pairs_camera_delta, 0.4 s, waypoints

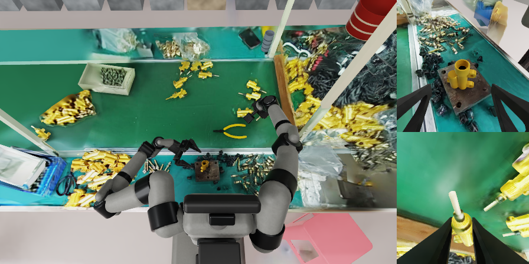R 351 -98 1327, 27 30 92, -56 -72 40, 27. L -15 128 1162, 83 52 18, -41 81 -42, 84. Camera 1196, -1 -46 -89

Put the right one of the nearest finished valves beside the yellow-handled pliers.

R: position x=-154 y=+12 z=-15 rotation rx=-0.1 ry=-12.3 rz=-22.6 grip=-27 | L: position x=+0 y=-2 z=+0 rotation rx=+0.2 ry=+0.0 rz=+0.0 grip=+1
